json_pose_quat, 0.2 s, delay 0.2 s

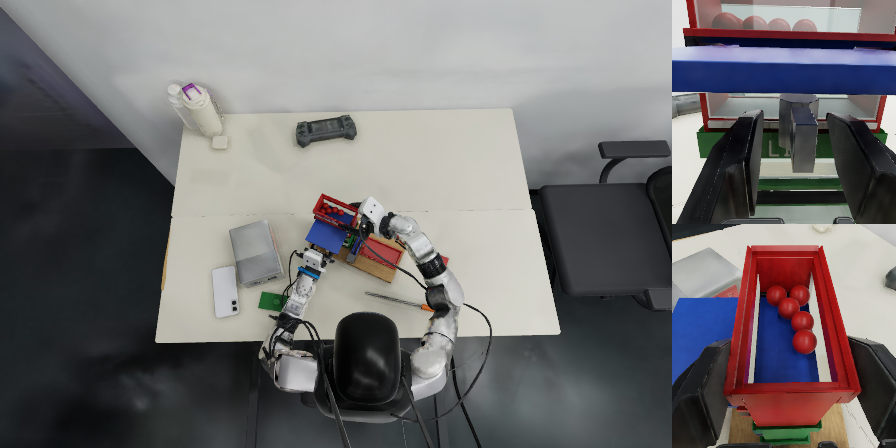R 388 37 200, 37 83 -41, 92 -40 -1, 58. L 361 82 130, 90 -40 16, -40 -91 2, 33. Camera 36 51 1104, 34 2 -94, 3 -100 -1
{"right": {"position": [0.388, 0.037, 0.200], "rotation": [0.297, -0.705, -0.458, -0.452], "gripper": 0.058}, "left": {"position": [0.361, 0.082, 0.130], "rotation": [0.164, 0.634, -0.126, 0.745], "gripper": 0.033}}

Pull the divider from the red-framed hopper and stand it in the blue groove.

{"right": {"position": [0.388, 0.037, 0.198], "rotation": [0.298, -0.711, -0.457, -0.443], "gripper": 0.018}, "left": {"position": [0.342, 0.089, 0.132], "rotation": [0.162, 0.633, -0.126, 0.747], "gripper": 0.034}}
